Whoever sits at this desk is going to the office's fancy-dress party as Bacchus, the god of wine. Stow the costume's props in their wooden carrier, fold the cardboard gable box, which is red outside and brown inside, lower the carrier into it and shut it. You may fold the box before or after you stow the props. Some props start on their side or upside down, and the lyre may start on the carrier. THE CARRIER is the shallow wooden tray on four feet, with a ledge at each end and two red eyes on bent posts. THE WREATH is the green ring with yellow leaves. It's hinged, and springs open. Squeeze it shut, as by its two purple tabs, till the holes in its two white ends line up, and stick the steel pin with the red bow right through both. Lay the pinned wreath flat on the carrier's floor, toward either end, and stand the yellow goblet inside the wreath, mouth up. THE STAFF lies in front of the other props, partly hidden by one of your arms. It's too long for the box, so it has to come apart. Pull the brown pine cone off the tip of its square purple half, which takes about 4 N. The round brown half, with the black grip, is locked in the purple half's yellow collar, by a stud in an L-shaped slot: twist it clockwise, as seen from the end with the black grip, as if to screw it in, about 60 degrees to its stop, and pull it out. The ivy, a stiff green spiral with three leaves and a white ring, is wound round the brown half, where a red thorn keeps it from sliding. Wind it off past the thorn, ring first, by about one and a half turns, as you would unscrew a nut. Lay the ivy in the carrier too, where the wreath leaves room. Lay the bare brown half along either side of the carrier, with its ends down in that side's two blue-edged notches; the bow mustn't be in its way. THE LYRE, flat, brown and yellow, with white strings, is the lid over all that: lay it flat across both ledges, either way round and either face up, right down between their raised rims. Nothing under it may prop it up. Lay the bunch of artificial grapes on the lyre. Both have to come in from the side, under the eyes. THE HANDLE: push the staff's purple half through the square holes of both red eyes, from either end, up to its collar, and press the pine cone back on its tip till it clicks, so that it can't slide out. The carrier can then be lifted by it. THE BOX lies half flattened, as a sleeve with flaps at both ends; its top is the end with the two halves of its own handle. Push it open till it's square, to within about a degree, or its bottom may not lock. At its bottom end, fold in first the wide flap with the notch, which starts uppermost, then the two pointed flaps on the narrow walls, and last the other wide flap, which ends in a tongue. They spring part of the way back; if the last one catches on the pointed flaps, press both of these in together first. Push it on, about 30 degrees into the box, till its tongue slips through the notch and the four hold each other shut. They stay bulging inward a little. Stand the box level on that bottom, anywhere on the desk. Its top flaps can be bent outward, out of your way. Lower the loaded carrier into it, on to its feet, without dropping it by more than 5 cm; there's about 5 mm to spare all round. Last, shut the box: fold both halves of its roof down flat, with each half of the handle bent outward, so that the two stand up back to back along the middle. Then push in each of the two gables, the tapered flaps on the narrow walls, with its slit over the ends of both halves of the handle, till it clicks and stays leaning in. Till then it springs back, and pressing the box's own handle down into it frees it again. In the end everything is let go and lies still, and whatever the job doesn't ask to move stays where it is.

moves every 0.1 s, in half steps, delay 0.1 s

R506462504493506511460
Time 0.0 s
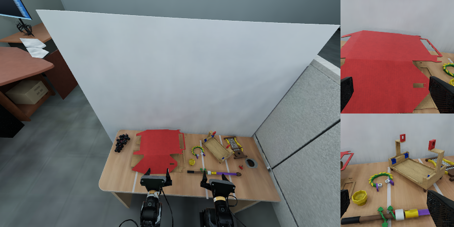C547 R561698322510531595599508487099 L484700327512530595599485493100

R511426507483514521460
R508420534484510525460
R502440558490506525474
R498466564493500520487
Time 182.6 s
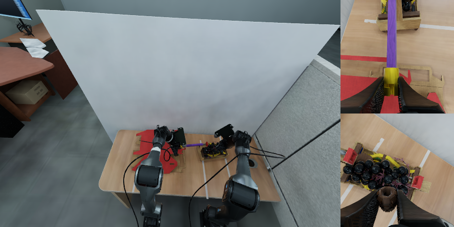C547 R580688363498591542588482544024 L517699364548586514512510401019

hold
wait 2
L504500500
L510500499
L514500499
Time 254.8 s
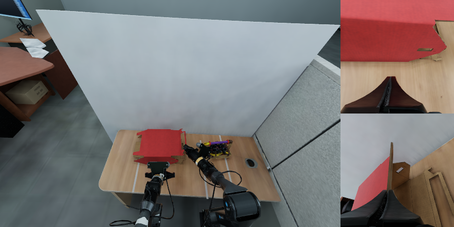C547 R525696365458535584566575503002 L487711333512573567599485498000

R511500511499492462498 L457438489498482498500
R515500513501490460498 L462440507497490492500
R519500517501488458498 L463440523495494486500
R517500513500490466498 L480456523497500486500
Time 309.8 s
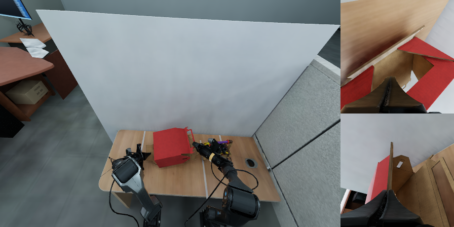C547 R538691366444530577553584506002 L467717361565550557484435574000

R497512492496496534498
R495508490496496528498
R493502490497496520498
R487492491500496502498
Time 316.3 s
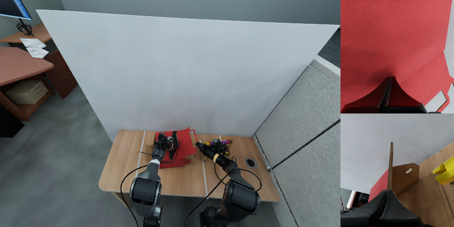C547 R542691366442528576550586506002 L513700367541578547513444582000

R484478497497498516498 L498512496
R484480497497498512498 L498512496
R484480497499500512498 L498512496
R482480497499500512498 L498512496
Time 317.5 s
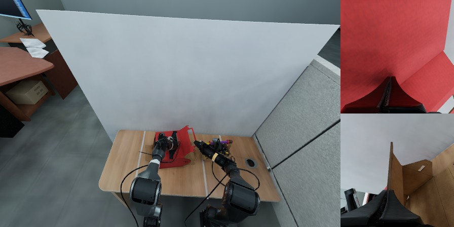C547 R539687366439523576540591505002 L513700368541578548513443581000

R498496496 L498512494
R498498496 L498512494
L497512492
L497512492
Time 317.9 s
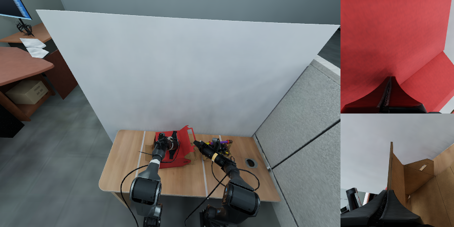C547 R538687366439523576540592504002 L513700368541578548513443581000

L497512492
L498512494
L497512488
L499514484
R500500496 L499514480
R501500492 L499514478494502500500
R502500494 L499514480494502500500
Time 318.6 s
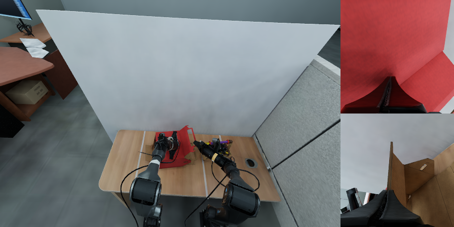C547 R538686365439523576539592504002 L513700367541578548513443581000

L497514482494502500500
L497514484494502502500
L497514484492502503500
L499514484492500501500
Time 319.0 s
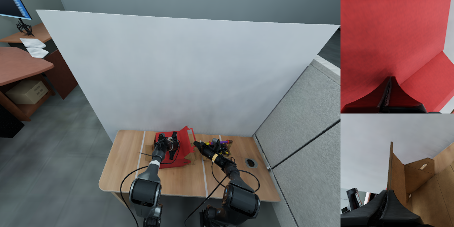C547 R538686364439523576539592504002 L513700367541578548513443581000

L497514484492500501500
L497514486492502503500
L497514486494502502500
L497514486494502502500
L497514486492500503500
L497514486492500503500
L497514486494500502500
L497514486494502500500
L497514486494502500500
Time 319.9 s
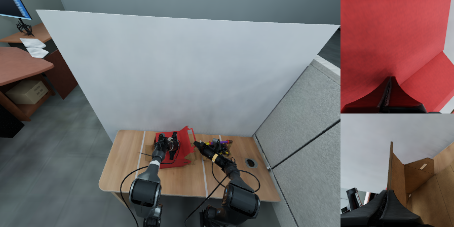C547 R538686364439523576539592504002 L513700367541578548513443581000

L495500492496502500500
L494488498500500498500
L468478494
L439468492
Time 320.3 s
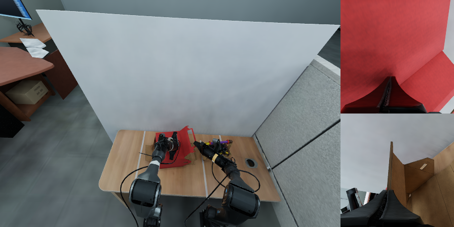C547 R538686364439523576539592504002 L512700367541578548513443581000

L439466492
L435464490506502496500
L429464493510502493500
L420462495513500491500
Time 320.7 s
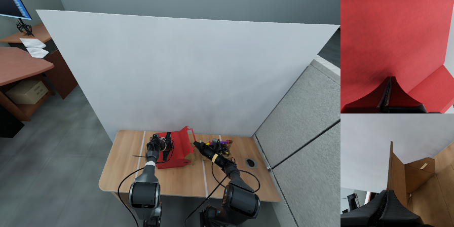C547 R538686364438523576539592504002 L500700365541579545513446583000

L442462498514500493500
L442464498514502493500
L434464498514502493500
L422466497515500491500
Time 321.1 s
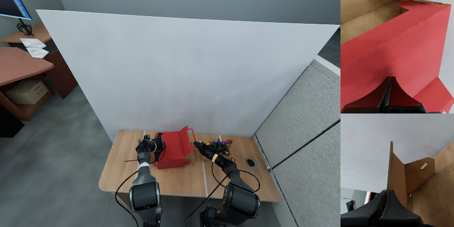C547 R538686364438523576539592504002 L488699364543576548510443582000

L444468500514502493500
L444480502516502493500
L438488502515502491500
L426494503517500489500
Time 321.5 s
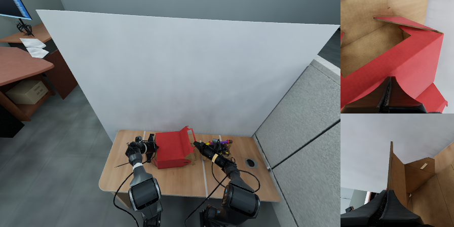C547 R538686364438523576539592504002 L477700363547573550507440580000

L424504503519500487500
L428510503519500487500
L436510502519500487500
L444520504519500487500
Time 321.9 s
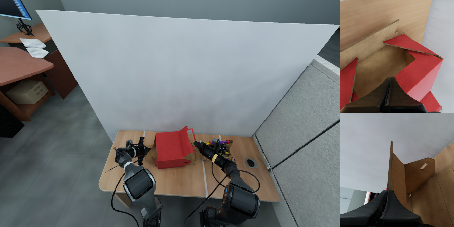C547 R538686364439523576539592504002 L465706362552566554501436577000

L450532505521500487500
L464524506519500491500
L466528508519498491500
L465534510521498489500
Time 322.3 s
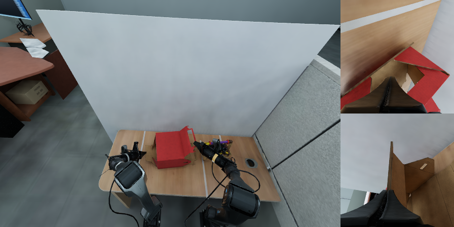C547 R538686364439523576539592504002 L459715361556559558496432574000

L473522510519498491500
L489518511516498495500
L503516514514500497500
L521502515512500499500
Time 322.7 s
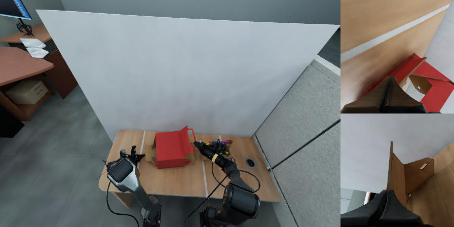C547 R538686364439523576539592504002 L457724361559553561490430570000

L531490516512500501500
L537470518510500501500
L537458518512502501500
L545448517512506499500
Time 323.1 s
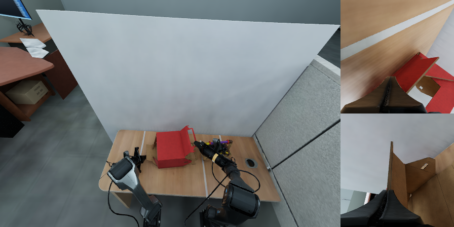C547 R539686365439522576539592504002 L462725361559552562489429570000

R498504496 L553444514512510495500
R496504496 L541452513510508495500
R496504496 L537454514512506495500
R496504496 L531454514512504495500
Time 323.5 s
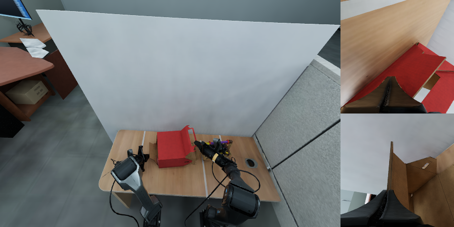C547 R539686365440522577539592504002 L469723362562551560490429570000

R496504496 L531452516512506495500
R496504496 L523454514512504495500
R496504496 L521456515512504495500
R496504496 L519458515512504497500
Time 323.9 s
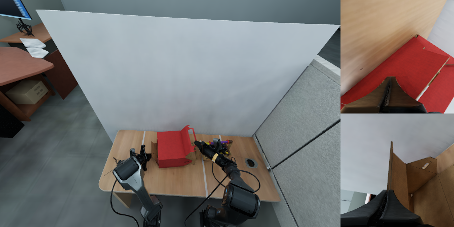C547 R539686365440522577539592504002 L472721362564549559490429570000

R498504498 L521458515512504497500
R498504498 L523458512512504495500
R498504498 L523458512512504495500
R498502498 L523458512512504495500
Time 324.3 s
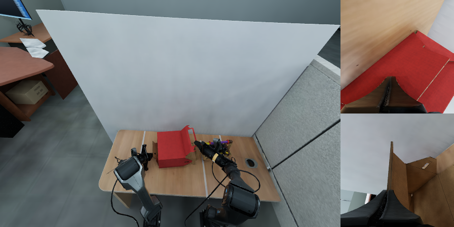C547 R539686365440522577539592504002 L475720362565548559490429569000

R498502498 L519458513512504495500
R498502498 L513460511510504497500
L509462511510502497500
L509462511512502497500
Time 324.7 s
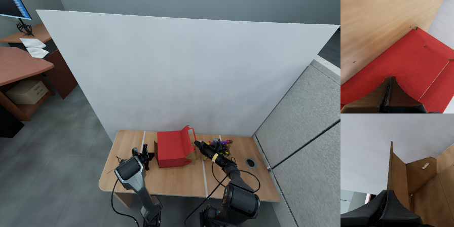C547 R539686365440522577539592504002 L476720363565548558490429570000

L507462512512502499500
L507462512512504499500
L507468510510502497500
L503478508506502498500
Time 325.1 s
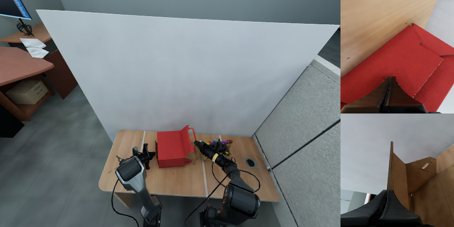C547 R539686365440522577539592504002 L477717363567546559490427568000

L499488508
L496494506
L496498502
hold
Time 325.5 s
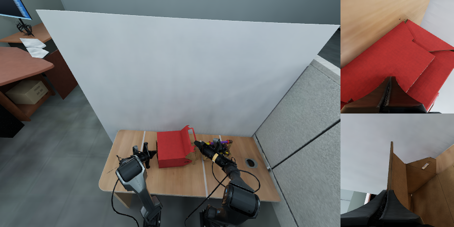C547 R539686365440522577539592504002 L477715364567544560490426566000

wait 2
L508502501500502500500
L518502503500504498500
L528504502500506496500
L532504504500506496500
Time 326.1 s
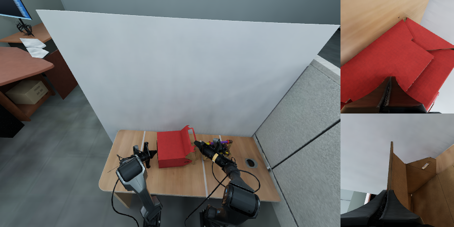C547 R539686365440522577539592504002 L479715364568544559491426566000

L532508504500508494500
L534512502498508494500
L536516502498508494500
L534518500498508494500
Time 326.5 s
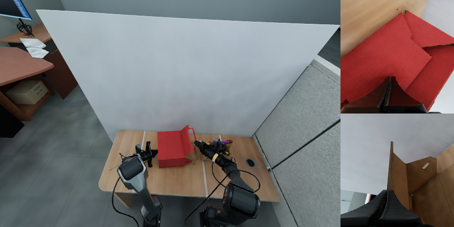C547 R539686365440522577538592504002 L483715366570542557491426566000

L530520500498508496500
L524520498498506496500
L522520499498506496500
L522522499496506496500
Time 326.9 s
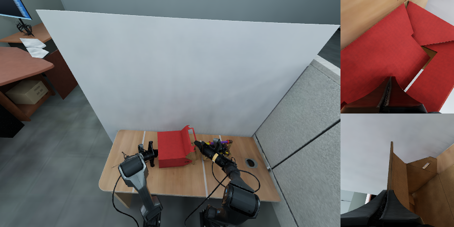C547 R539686365440522577538592504002 L486716366573541555491426566000

L520520499496506498500
L516518497
L512514495
L510514495
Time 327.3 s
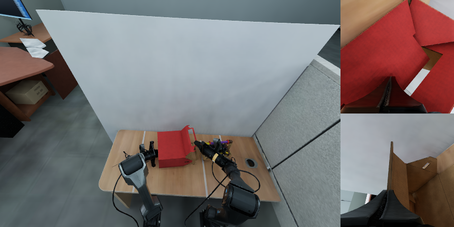C547 R539686365440522577538592504002 L488717367574540554491426567000

L510514495
L508514495
L506512496
L504510496
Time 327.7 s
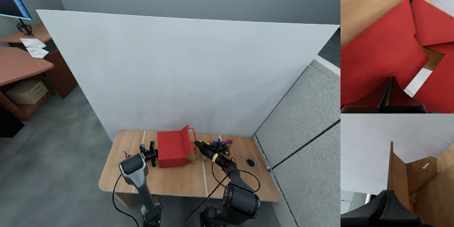C547 R539686365440522577538592504002 L489717367574540553492426567000

L502508496
L502506496
L500504496
L500504496
L500504496
L500504498
L500504498
L500504498
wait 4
L484492495500496502500
L467482490500492504500
L449478489500488506500
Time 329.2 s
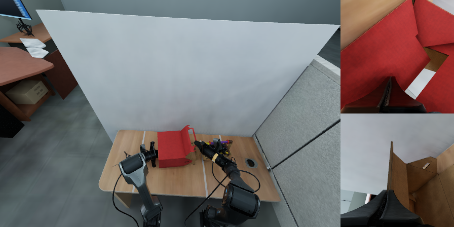C547 R539686365439522576539592505002 L488718365574541553492427568000

L439472492503486508500
R504502504 L452476499504488506500
R506500504 L454478499504488506500
R506498506 L454478499504488506500
